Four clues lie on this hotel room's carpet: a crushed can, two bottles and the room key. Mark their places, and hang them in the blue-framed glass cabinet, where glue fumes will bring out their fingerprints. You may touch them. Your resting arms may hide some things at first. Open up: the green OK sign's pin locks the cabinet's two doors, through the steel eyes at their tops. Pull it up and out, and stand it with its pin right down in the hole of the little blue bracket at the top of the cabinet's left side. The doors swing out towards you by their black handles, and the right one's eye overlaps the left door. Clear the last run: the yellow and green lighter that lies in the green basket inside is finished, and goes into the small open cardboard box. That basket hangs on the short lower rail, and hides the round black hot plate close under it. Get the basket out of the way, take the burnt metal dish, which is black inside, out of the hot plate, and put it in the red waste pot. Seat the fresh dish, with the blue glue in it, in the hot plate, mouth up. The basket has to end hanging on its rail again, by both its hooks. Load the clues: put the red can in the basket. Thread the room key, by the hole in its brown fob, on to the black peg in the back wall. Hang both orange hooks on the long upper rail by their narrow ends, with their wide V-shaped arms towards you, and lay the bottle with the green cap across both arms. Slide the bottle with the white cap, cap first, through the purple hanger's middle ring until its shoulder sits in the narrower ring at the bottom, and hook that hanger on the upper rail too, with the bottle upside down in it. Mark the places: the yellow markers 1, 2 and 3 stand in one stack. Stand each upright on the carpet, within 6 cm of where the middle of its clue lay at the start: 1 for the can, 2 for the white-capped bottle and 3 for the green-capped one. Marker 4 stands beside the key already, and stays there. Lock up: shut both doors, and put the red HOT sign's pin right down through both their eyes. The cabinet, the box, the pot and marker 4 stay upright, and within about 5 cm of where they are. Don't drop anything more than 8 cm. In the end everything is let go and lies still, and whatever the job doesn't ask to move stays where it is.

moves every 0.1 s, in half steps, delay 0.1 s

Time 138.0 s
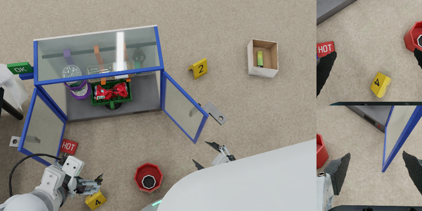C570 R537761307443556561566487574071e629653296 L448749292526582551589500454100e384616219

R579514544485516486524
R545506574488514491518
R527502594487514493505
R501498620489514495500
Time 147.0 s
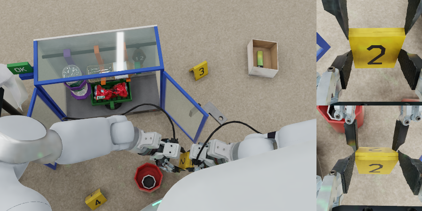C570 R523770300449585511521499598058e633649295 L524779300570570485479500402058e428653281

R501500498500500500518
R501500498500500500516
R501502498500500500506
R514480495
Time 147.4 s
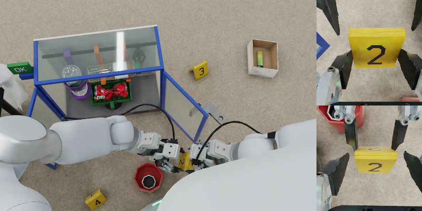C570 R523770300449585511521500598074e634648295 L523779300570570485478501402058e427653280

R529460493
R559462513500516500500 L477488500499486496490e459502468
R578476533500532500500 L452480500501472490490e426500443
R597496555500546500500 L417472495502454484490
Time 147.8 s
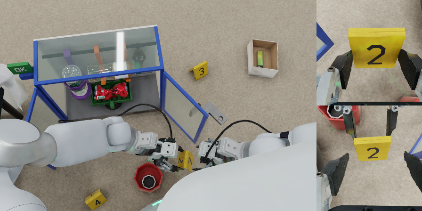C570 R534764303450585517532500595074e640643290 L518778302573568493489502401058e420653274

R601506566500554500500 L407460490504444478490
R581512585501548498520e524494465 L388456485502436476490
R555512599501538498521e509508482 L384454484503434474490
R519508625502528501515 L382466477500436477490e429494353
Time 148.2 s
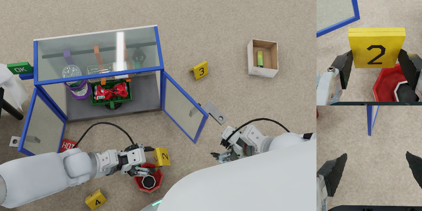C570 R549766318459585532562501579090e645640285 L495769302578555530534504406058e401650251

R500508634502522499505 L381476475498436483490e448496360
R485504643504520499500 L382488469497438489490
R482504646504520501500 L385498464494442492490
R486506645502520501500 L386514453488448499490
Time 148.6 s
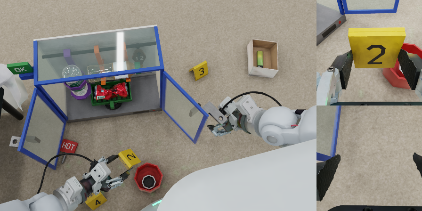C570 R548768344464585538573500569094e639646289 L469766297561550561571499430058e392647227

R486504647502518499500e453544531 L384524447487450503490e488486414
R486504647502518499500e446546531 L383530442484452506490e493488417
R485506643502520501500 L382538438481452508490
R492506626502518501500 L382536444483452508490
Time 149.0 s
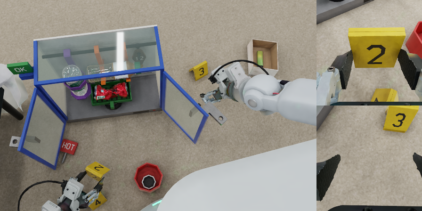C570 R544770371470585542581500559094e629653296 L444772287534559573592497460058e389644213

R490502615502516501500 L385538443483454508490
R496502584500512500500 L385538443483454508490e501494459
R496500561502508501500 L384538445483454508490e502498459
R500500531 L423554461488470505490
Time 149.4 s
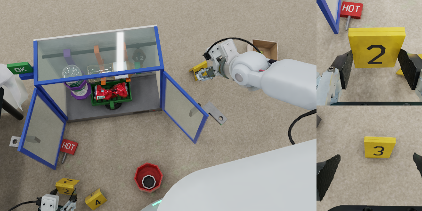C570 R543770388473585545586500552094e620657302 L419780276505569572600500493058e390644208

R499500512 L462568478495486503490
R499498504 L491562494
R497498503 L495548495
R497498503 L499524498498500499518e509520488
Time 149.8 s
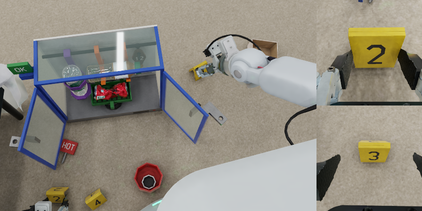C570 R543770389473585546586500551094e619657303 L414791274500571571600501500058e392650207

R497498503 L501508498498500499518e505508481
R497496503e496490509 L499500498500500500516
Re497490510 L502500499501500498506
L504502499
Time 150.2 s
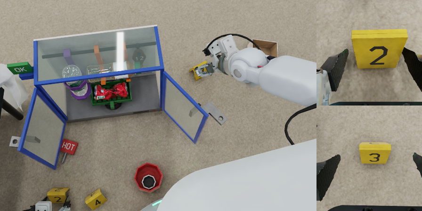C570 R543770390473585546586500551094e619656304 L414792274500571570600501500074e393652206

R503504497
R501504496
hold
hold
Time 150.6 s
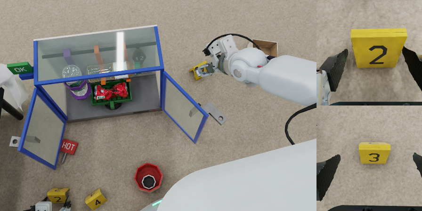C570 R543770390473585546586500551094e619656304 L414792274500571570600500500074e393652205

hold
hold
hold
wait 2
R496518507500500500481 L500476492
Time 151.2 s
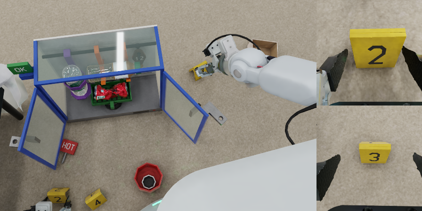C570 R543770390473585546586500551094e617657304 L414792274500571570600500500074e392650205

R493538513498500499481 L500452484
R492548514499500498485 L493424488504502501460
R498548514 L494406498506502500460
R496540514 L475400539516500500460
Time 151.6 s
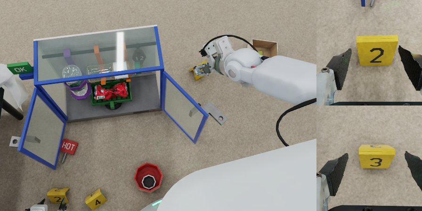C570 R540777393473585546586500551076e612660306 L413779271500570572600500499046e390642201

R498536514 L466402574525500500460e492456475
R500522508500500500460 L462412583525502500466e497472479
R504512499500500500460 L461426568521500499479
R505506497498500499460 L471448548516500500500
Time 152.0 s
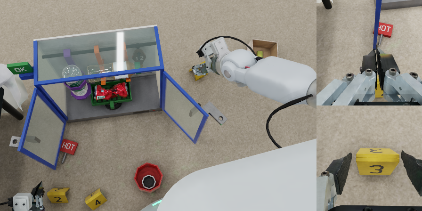C570 R539781395473585546586499551057e608662307 L406762285501558582600500499000e388634198

R503504495498500499460 L478462536512500501500
R503504495498500499460 L487480517
R503504495498500499460 L492492508
R505504497
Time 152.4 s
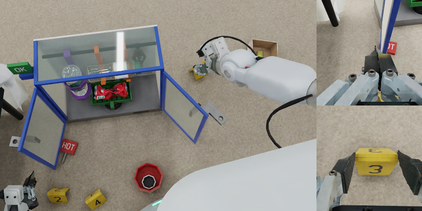C570 R539781395473585546586500551057e608662307 L404757289501553585600500499000e388633197

R505504497
R503504497
R503504497
R503504497
R503504497
R503504497
R503504497
R503482497
R503458497
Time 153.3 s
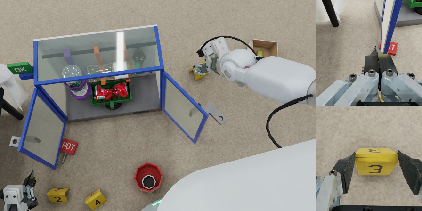C570 R540781394474586544586500551057e609661307 L403757290501553585600500499000e388633197

R499424504
R491400512
R504424491
R518456470
